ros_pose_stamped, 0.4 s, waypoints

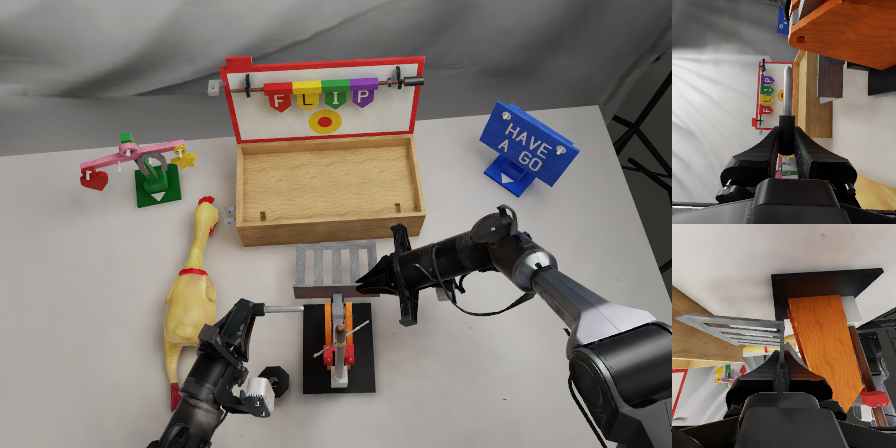R 354 -41 110, -2 80 -60, -99 6 12, 4. L 306 140 180, 89 -44 -14, -16 -1 -99, 18. Camera 94 30 899, 43 -4 -90, -9 -100 0
right_pose: {position: {x: 0.3544, y: -0.0408, z: 0.1097}, orientation: {x: -0.590, y: 0.671, z: 0.345, w: 0.287}}
right_gripper: {position: 0.0039}
left_pose: {position: {x: 0.3056, y: 0.1399, z: 0.1800}, orientation: {x: -0.425, y: 0.625, z: -0.570, w: 0.322}}
left_gripper: {position: 0.0177}

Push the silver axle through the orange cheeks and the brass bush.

right_pose: {position: {x: 0.3543, y: -0.0408, z: 0.1099}, orientation: {x: -0.591, y: 0.671, z: 0.343, w: 0.289}}
right_gripper: {position: 0.0000}
left_pose: {position: {x: 0.3009, y: 0.1287, z: 0.1696}, orientation: {x: -0.424, y: 0.630, z: -0.566, w: 0.322}}
left_gripper: {position: 0.0000}
